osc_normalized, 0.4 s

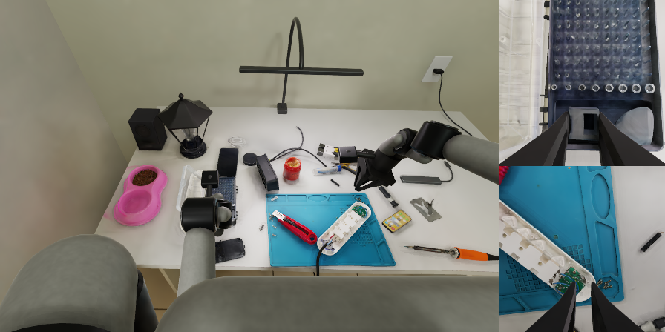R 490 -249 107, 0 26 -97, 99 -14 -4, 13. L 435 152 46, 53 2 -85, 3 -100 0, 24. Base. Camera 61 60 639, 69 -1 -73, 0 -100 1

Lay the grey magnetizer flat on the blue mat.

[0.000, 0.000, 0.000, 0.000, 0.000, 0.000, 0.69, 0.021, 0.003, 0.031, 0.005, 0.020, -0.027, 0.69, 0.000, 0.000, 0.000]
